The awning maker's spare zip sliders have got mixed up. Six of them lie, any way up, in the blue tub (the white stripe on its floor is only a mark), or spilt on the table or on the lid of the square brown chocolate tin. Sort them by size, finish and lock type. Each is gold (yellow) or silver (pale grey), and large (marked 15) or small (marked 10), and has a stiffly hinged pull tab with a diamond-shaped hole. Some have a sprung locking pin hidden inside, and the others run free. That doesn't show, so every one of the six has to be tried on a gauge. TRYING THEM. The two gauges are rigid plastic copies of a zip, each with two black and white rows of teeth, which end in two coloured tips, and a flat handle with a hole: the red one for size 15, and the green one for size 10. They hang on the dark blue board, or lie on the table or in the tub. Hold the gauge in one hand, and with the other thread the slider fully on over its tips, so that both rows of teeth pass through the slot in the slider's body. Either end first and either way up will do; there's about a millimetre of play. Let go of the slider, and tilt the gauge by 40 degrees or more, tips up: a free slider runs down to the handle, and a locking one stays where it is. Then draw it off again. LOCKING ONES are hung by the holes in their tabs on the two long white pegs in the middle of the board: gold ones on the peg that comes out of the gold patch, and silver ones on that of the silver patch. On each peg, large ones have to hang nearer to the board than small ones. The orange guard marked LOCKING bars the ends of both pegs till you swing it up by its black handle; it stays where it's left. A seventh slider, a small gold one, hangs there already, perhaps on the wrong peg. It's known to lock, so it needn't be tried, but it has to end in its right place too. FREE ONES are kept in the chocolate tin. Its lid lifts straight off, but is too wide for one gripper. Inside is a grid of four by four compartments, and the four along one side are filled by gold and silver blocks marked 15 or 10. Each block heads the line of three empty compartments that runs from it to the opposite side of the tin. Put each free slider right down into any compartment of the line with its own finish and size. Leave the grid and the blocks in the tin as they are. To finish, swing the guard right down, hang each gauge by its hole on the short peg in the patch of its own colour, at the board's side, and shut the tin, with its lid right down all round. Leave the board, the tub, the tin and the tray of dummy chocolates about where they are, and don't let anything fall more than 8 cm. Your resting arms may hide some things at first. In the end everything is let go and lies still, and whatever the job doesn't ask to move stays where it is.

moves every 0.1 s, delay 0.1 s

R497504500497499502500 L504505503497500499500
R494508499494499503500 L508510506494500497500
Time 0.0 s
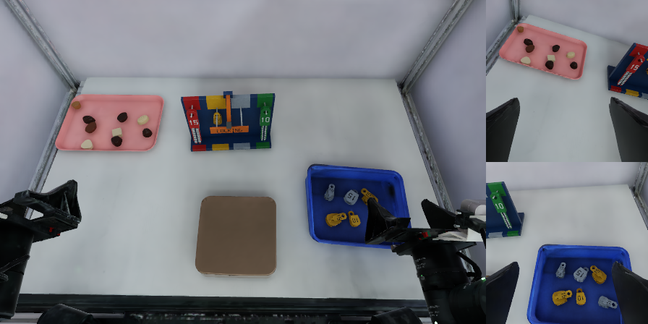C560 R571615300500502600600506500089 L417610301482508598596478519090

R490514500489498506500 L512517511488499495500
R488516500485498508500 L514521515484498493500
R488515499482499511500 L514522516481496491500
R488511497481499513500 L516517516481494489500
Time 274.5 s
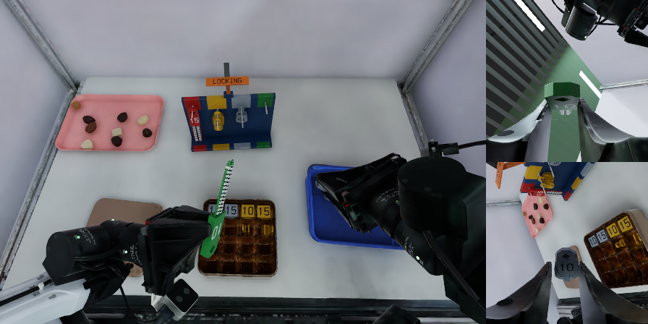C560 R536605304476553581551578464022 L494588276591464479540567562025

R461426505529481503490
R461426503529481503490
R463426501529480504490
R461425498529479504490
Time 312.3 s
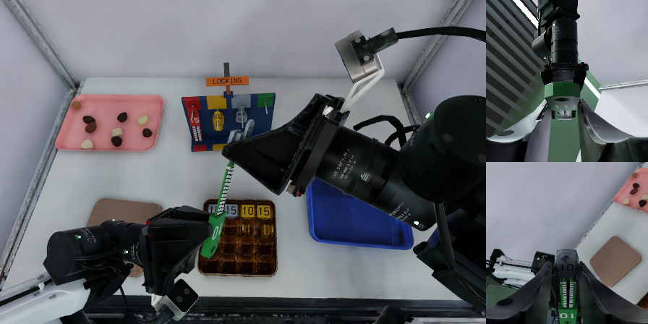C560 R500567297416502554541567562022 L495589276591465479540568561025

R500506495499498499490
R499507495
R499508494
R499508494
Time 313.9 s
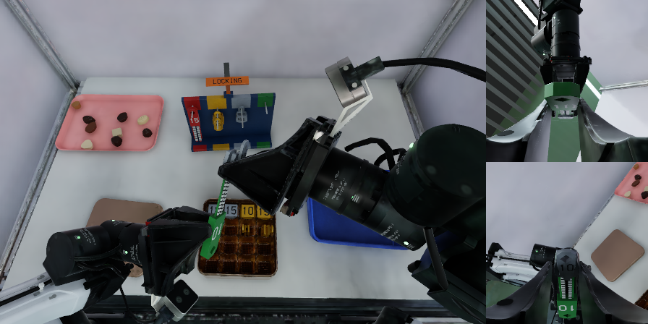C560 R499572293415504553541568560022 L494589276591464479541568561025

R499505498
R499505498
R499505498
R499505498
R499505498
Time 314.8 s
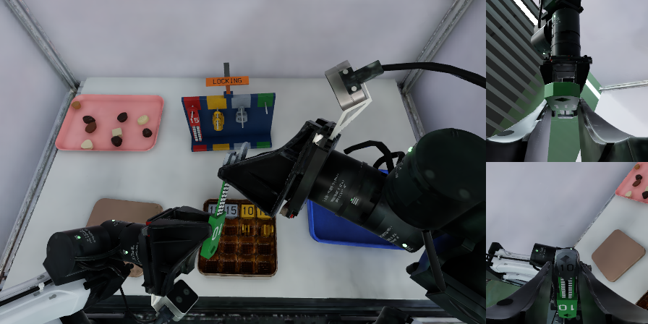C560 R498572293415503553540569561022 L495589276591464479541568561025

hold
hold
R499504497500500499507
R498507495
R497510492
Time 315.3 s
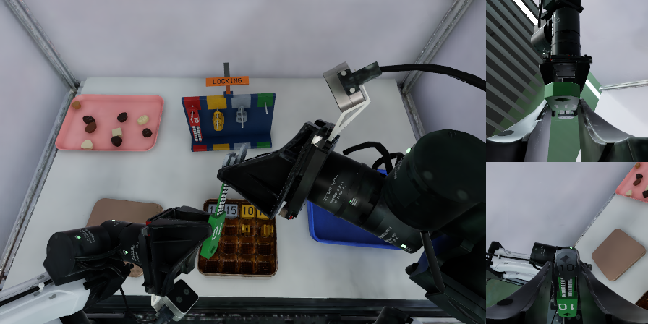C560 R498573292415504552540569561022 L495589276591464479540568561025

R498508493
R499503497
R500501499502502501500
R499501498502502502500
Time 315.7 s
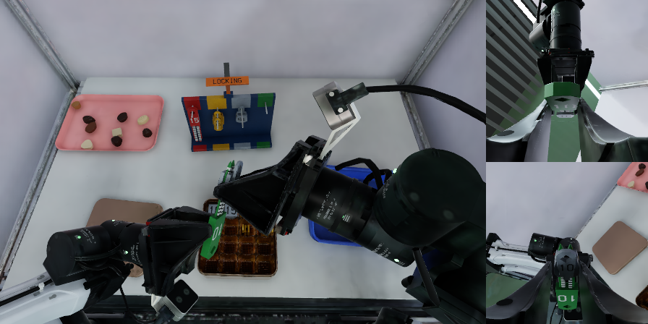C560 R497576289414506551540569561023 L495589276591465479540568561025

R499502498502502502500
R499502498
R499499499502502502500
R500498501502502501500
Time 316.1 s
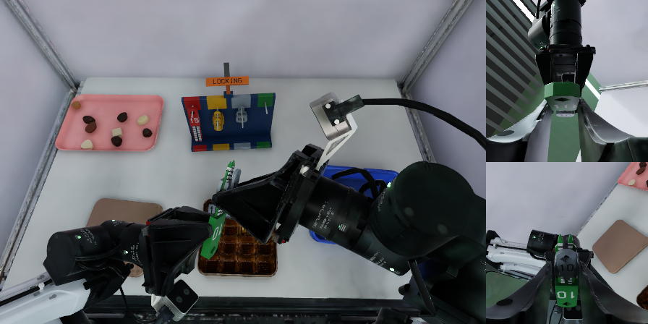C560 R496578287414505551540568561023 L495589276591465479540568561025

R500497502
R501495503501502501518
R501495503501502501518
R501495503502502502515
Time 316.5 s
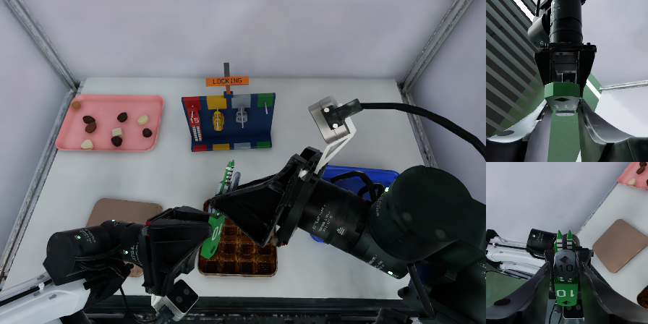C560 R496579287414505551540568561032 L494588276591464479541568562025

R501494503502502502500
R501494503502502502500 L501502500
R501493502502501502500 L501502500
R500493501502501502500 L501502500
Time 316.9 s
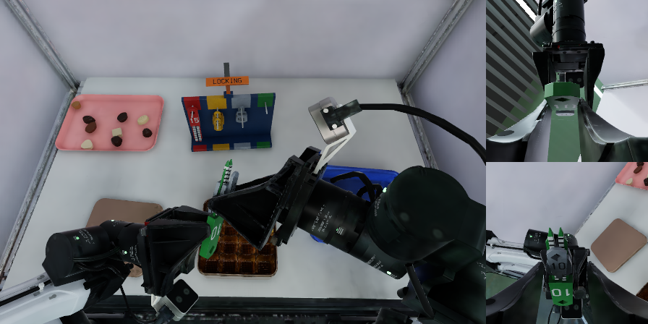C560 R496580287415506552541568560040 L494588276591464479541567562025

R500493501 L501502500
R500493500 L501502500
R500494500 L501502500
R500495500 L501502500
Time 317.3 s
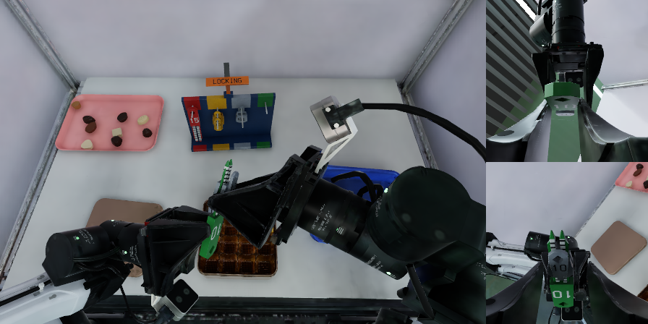C560 R496579287415505553541568560040 L494588276591464479541567562025

R500497500 L501502500
R500497500 L501502500
R500498500 L501502500
R500498499
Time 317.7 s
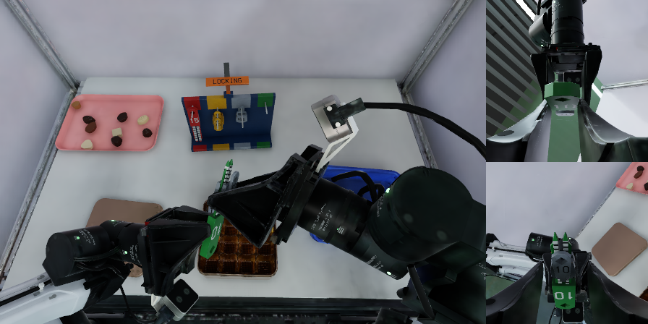C560 R496578288415504553541568561040 L494588276591464479541567562025

R500498499
R500498499
hold
hold
R501498500
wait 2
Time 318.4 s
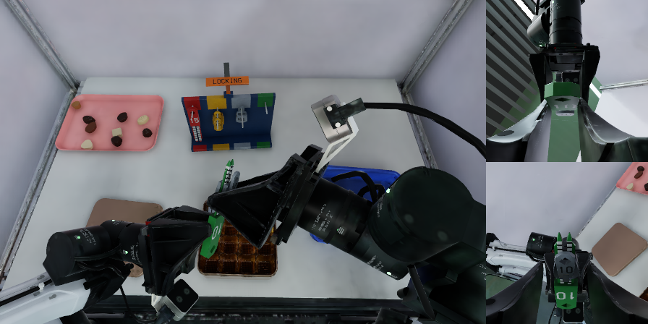C560 R496578287415504552541568561040 L494588276591464479540568562025

hold
hold
hold
hold
R500501500500500500461
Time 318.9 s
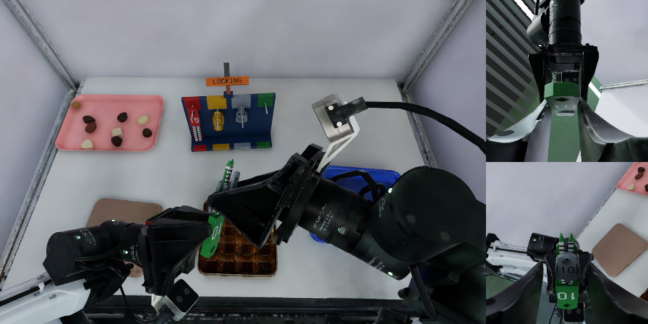C560 R496578287415503552540568561040 L494589276591464479540568562025

R500501500500500500461
R500501500500500500473
R500501500500500500479
R500501500500500500479
